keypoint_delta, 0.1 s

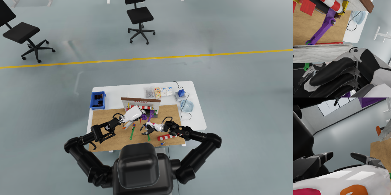R -39 988 256, -88 11 -46, -36 48 80, 31, tips -25 118 189, -27 169 196, -32 130 140, -50 131 137, -69 135 136. L -19 919 358, 64 75 16, 68 -65 34, 22, tips 25 125 189, 26 169 194, 33 132 138, 50 134 137, 68 137 134. Camera 1314, 0 87 49, 100 0 0

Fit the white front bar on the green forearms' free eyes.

R491501543499513498494502514t500500500i500500500 L500500500485514492515486507t500500500
